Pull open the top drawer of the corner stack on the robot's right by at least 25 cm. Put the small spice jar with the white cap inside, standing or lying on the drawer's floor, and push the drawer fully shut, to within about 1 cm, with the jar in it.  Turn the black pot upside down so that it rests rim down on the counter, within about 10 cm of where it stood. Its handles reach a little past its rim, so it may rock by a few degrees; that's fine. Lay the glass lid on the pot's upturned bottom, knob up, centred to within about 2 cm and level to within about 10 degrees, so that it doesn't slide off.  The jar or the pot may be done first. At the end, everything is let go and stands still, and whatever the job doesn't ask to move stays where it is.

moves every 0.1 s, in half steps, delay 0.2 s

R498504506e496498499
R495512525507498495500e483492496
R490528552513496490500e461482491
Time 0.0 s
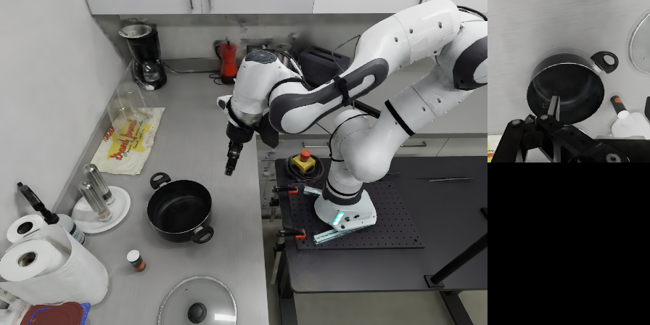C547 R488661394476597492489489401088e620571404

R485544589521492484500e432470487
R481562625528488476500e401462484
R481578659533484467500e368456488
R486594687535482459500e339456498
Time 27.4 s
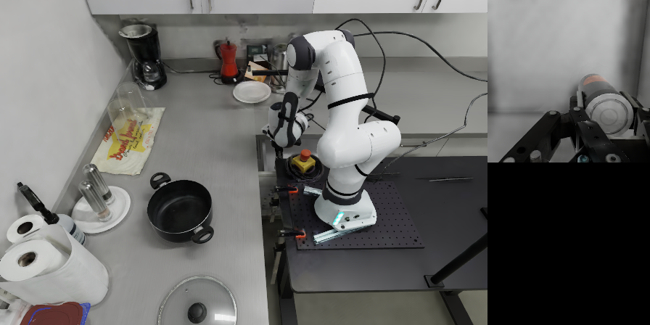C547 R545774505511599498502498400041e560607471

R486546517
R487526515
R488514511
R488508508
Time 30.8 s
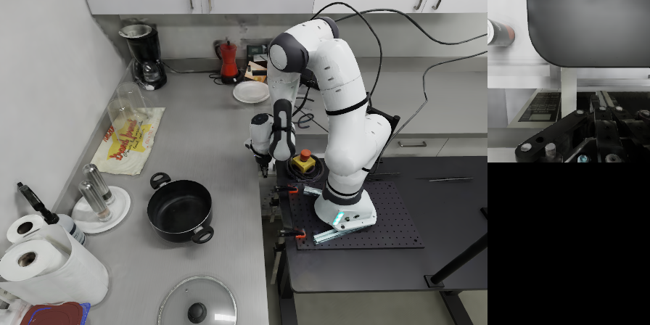C547 R525760467512599500501500400000e542591448

R498510548
R500502568
R507500582
R513500603498494496500
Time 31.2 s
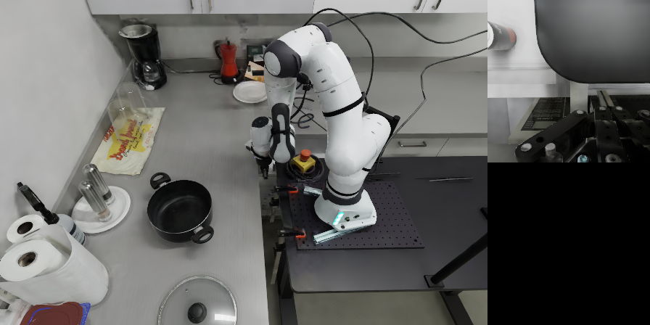C547 R525764470512599500500500400000e539596452

R519498623500494494500
R532500629496490489500
R544500628494488485500
R551504616492478478500
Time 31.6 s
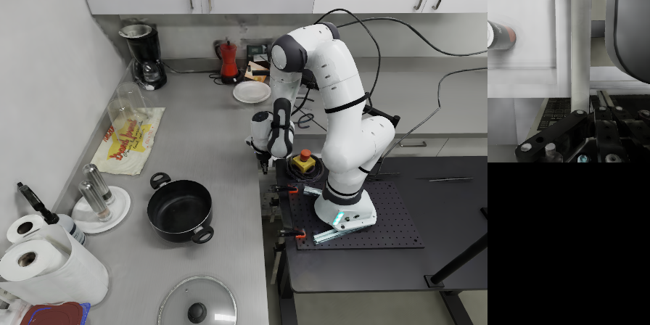C547 R526764480512599499501499400000e546597457

R554506606489468475500
R549508588486456473500
R543510573486446473500
R541510560486438473500
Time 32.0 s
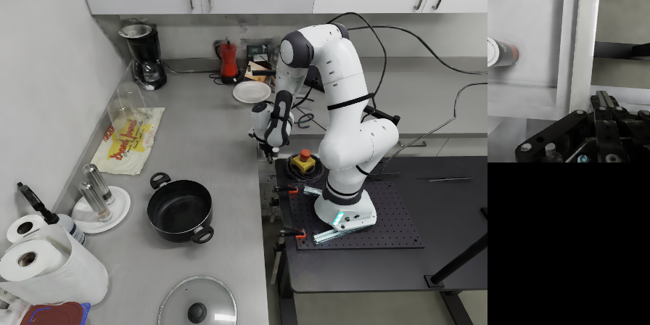C547 R534764496523597500512497401000e553598463

R540510555488434474500
R543510552488432474500
R544508556489430473500
R548508561490428471500
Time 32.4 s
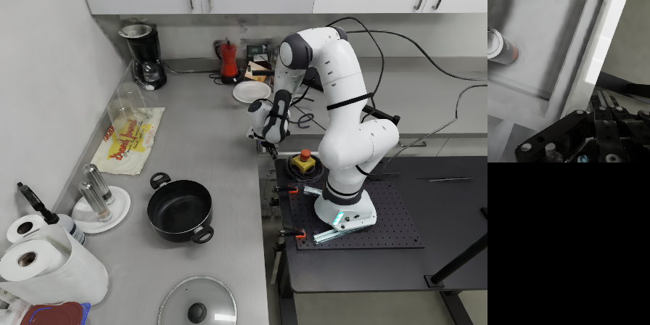C547 R539765504534594503539489409000e553601465

R548506567493426471500
R549506572495426469500
R550506574497424469500
R551506577499424467500
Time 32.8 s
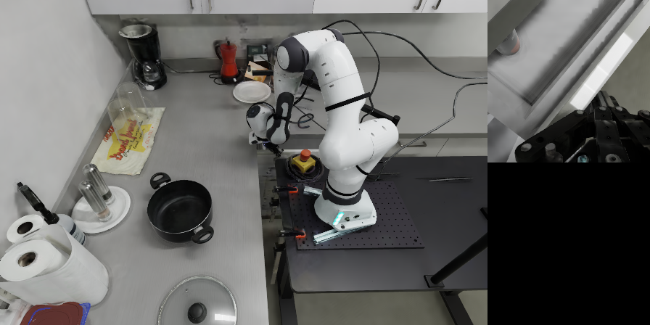C547 R545767509541590513567480428000e551604465

R549508578500424469500
R545512583503428469500
R541516584506430468500
R534522586512440471500
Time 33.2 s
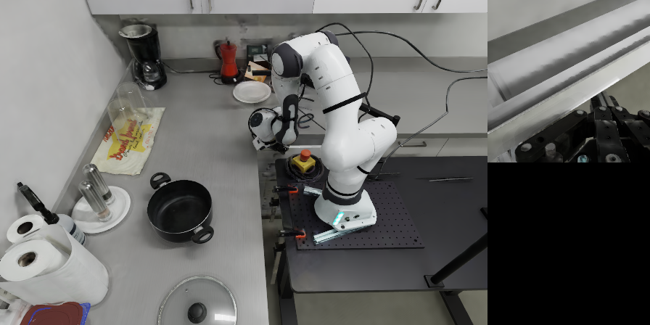C547 R553768517546584530585469457000e547607465

R526526587518450473500
R520530588525460477500
R516530587528466476500
R511530583528470479500
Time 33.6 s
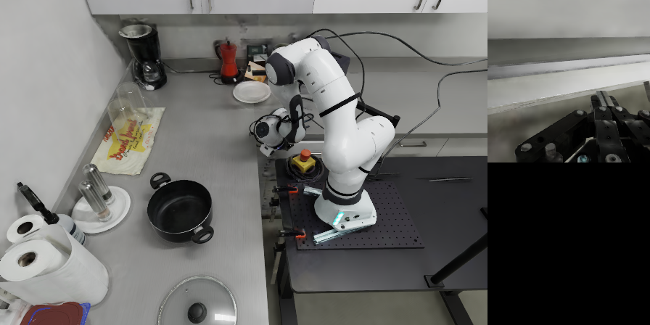C547 R559770527544576547589459482000e542613465

R510528579527474481500
R505520559520482488500
R502512541515490492500
R500506528510494495500
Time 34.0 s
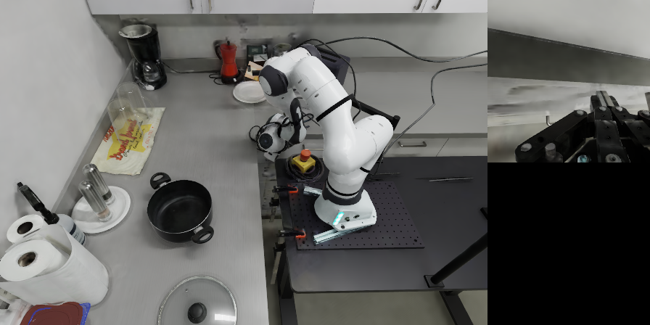C547 R561774536543566562587452491000e537621465

R499500517505498497500
R498498514505498497500
R500498513
R500498513
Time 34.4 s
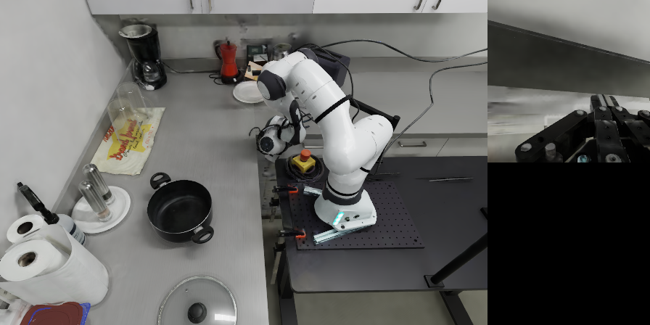C547 R561775539542564565587451492000e536624466

R498498512
R499498510
R498498506
R499498504
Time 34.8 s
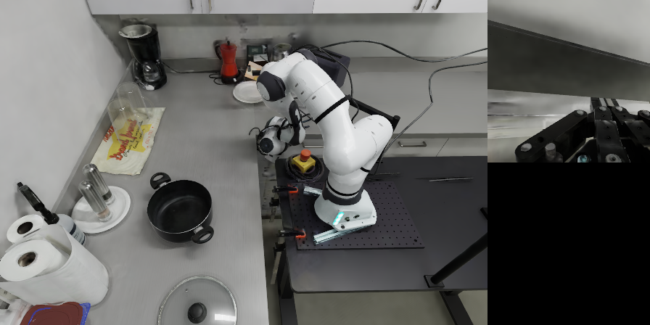C547 R561775540542562566586450492000e535625466

R499498504
R499498504
R499498504
R499498504
R499498504
R499498504
R499498504
R499498504
R498490480496504505500
R496484458491508508500
R485458427483520514500
R474434397473532522500
R458402379469550531514
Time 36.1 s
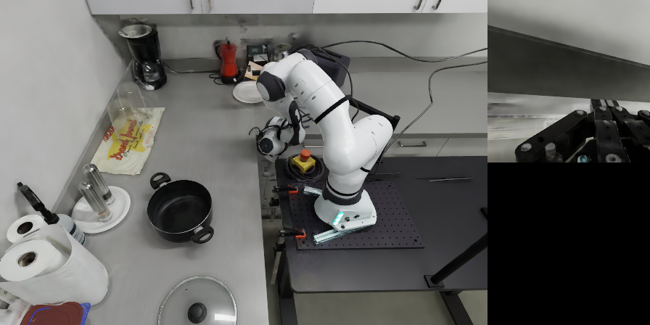C547 R561775540542562566587451491000e536624465

R445376373466560537511
R436366381472568542530
R435366388477570546520
R438370393480572546538
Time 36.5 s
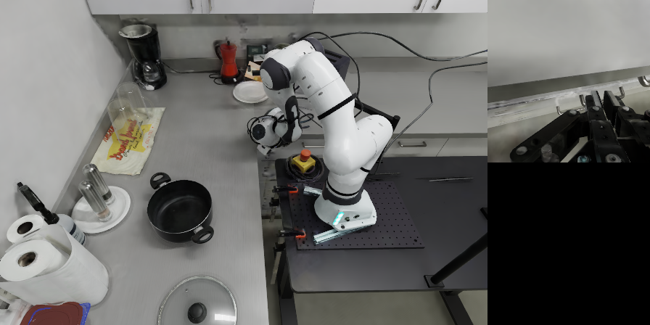C547 R554764530547573550588462472012e539611462

R440376397483572545530
R439378396485574545537
R434378392487576544527
R422378379490580546527
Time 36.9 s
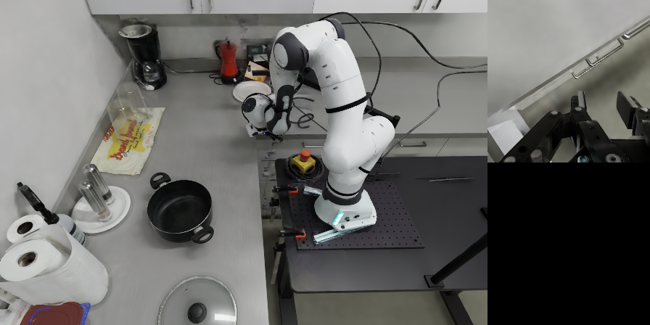C547 R542747521544585529578480440043e548593455

R412378368493584546518
R406380360495588546522
R404384353499592544514
R405390349501592543512
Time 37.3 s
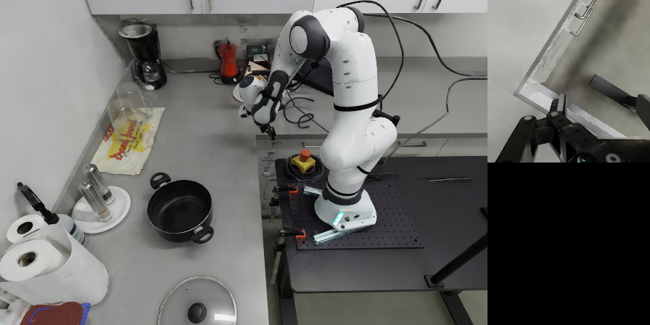C547 R527732508530595510549494413075e557580445

R410394349501592540500
R416406343502586535500
R420416338504580532500
R429434327507570526500
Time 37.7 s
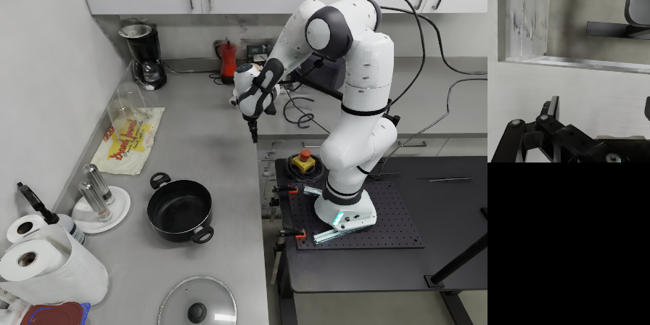C547 R509717490512599500505499400088e562571431

R437448321506562521500
R452466315506550515500
R460478317505542510500
R468488318505536507500
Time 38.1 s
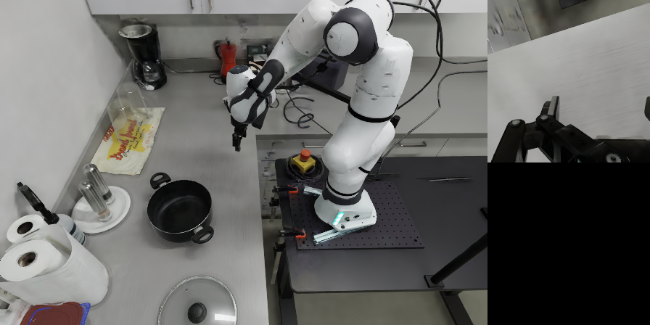C547 R495708465502600499470499405088e566566416

R468492321503534505500
R468494324503534505500
R467496325503532505500
R465498327502532504500
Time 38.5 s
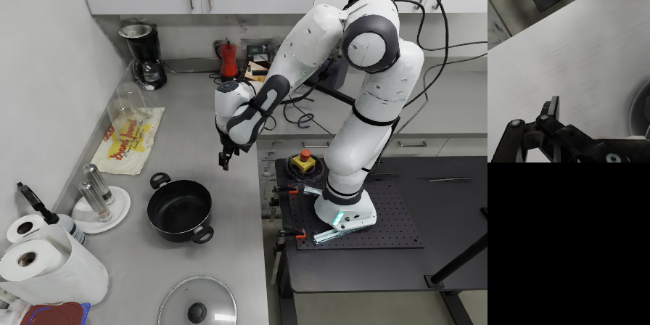C547 R486707437501600500454500411088e568564407

R464498328500532506500
R460500330499530504500
R452502331500530503500
R449506337499528502500
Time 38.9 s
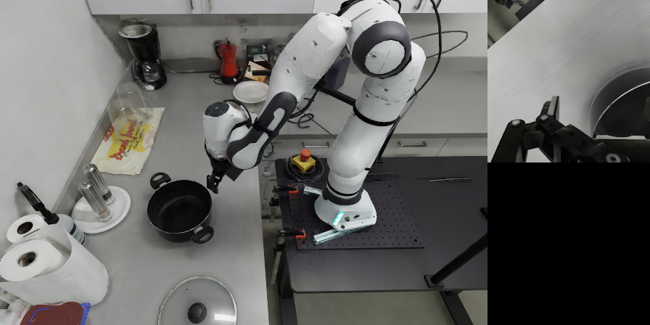C547 R480707409501600501441501419088e567564402

R450508342497528500500
R459510363494524498500
R464510381495520496500
R473510411497516495500
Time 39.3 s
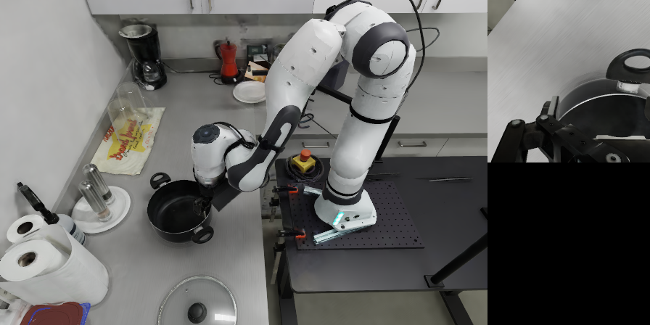C547 R473706384498600502430500428088e562565401

R480508431498512496500
R488506458498508496500
R497504479
R501502493
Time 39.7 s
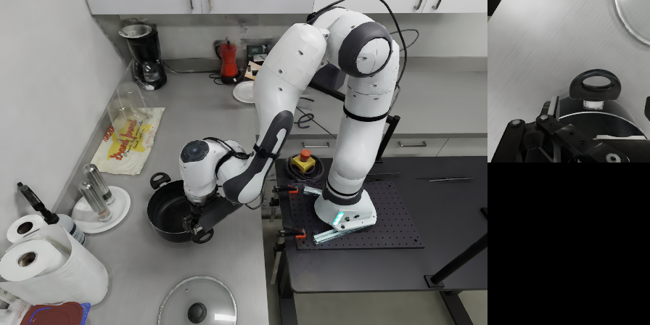C547 R468707370499600500425499434088e554568403

R504502498
R506500500
R507500501
R504500501
